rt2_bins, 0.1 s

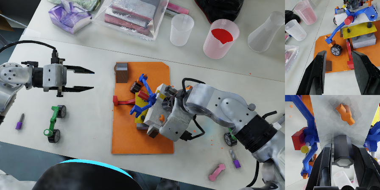R 289 -84 124, 22 33 -92, 24 89 38, 22. L 305 132 182, 28 -87 -40, -92 -12 -37, 31. Camera 83 -44 682, 37 6 -93, 16 -99 0

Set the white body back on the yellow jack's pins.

0 130 128 128 127 126 132 232 128 128 128 128 128 128 156
